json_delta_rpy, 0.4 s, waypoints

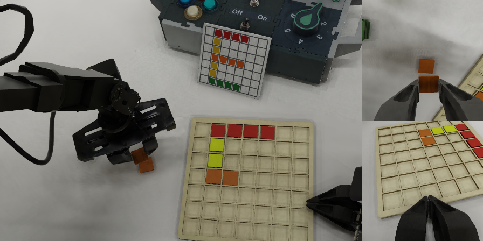R 190 -93 18, 23 81 -54, 96 -28 -1, 0. L 257 191 61, 0 0 -100, 38 -92 0, 22. Camera 0 4 729, 42 16 -89, 7 -99 -14

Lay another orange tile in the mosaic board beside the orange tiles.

{"right": {"position": {"x": 0.0, "y": -0.2, "z": -2.9}, "rotation": {"roll": -0.8, "pitch": 0.4, "yaw": -0.4}}, "left": {"position": {"x": -5.4, "y": -42.9, "z": -1.0}, "rotation": {"roll": -0.1, "pitch": -0.2, "yaw": -7.0}, "grip": 0.17}}
